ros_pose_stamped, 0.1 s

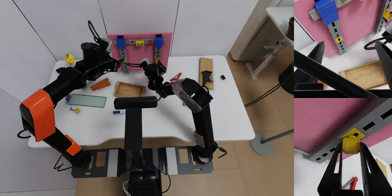R 463 -113 139, 96 -19 -18, -2 -73 68, 24. L 375 93 292, 82 -41 -40, -50 -86 -14, 74. Camera -147 -32 806, 49 -1 -87, -5 -100 -1
right_pose: {position: {x: 0.4630, y: -0.1131, z: 0.1387}, orientation: {x: 0.738, y: 0.216, z: 0.567, w: 0.295}}
right_gripper: {position: 0.0237}
left_pose: {position: {x: 0.3745, y: 0.0928, z: 0.2923}, orientation: {x: 0.798, y: -0.254, z: 0.540, w: 0.083}}
left_gripper: {position: 0.0740}

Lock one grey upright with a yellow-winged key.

right_pose: {position: {x: 0.4632, y: -0.1142, z: 0.1404}, orientation: {x: 0.777, y: 0.121, z: 0.595, w: 0.165}}
right_gripper: {position: 0.0104}
left_pose: {position: {x: 0.3745, y: 0.0928, z: 0.2925}, orientation: {x: 0.798, y: -0.254, z: 0.540, w: 0.083}}
left_gripper: {position: 0.0753}
